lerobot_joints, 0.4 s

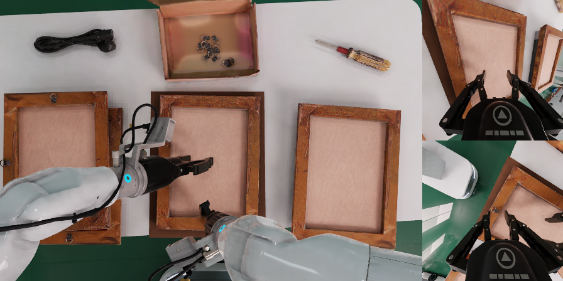R joints 110 -83 -110 82 -90 -59 46, 304 -10 53, -8 15 -99, 89 46 0, 40. L joints -88 64 76 -62 92 53 -114, 455 14 50, 15 -50 -85, -8 -87 49, 60. Camera 447 -6 856, 7 -1 -100, 0 -100 1
{"right_j1.pos": 110.1, "right_j2.pos": -82.6, "right_j3.pos": -110.3, "right_j4.pos": 81.7, "right_j5.pos": -89.8, "right_j6.pos": -59.1, "right_j7.pos": 45.8, "right_grip.pos": 39, "left_j1.pos": -88.2, "left_j2.pos": 64.1, "left_j3.pos": 75.9, "left_j4.pos": -61.8, "left_j5.pos": 92.5, "left_j6.pos": 53.2, "left_j7.pos": -113.9, "left_grip.pos": 58}

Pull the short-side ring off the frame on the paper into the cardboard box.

{"right_j1.pos": 109.2, "right_j2.pos": -83.2, "right_j3.pos": -110.8, "right_j4.pos": 82.3, "right_j5.pos": -90.9, "right_j6.pos": -58.5, "right_j7.pos": 46.4, "right_grip.pos": 40, "left_j1.pos": -88.0, "left_j2.pos": 64.2, "left_j3.pos": 76.4, "left_j4.pos": -61.7, "left_j5.pos": 92.9, "left_j6.pos": 53.4, "left_j7.pos": -114.0, "left_grip.pos": 58}
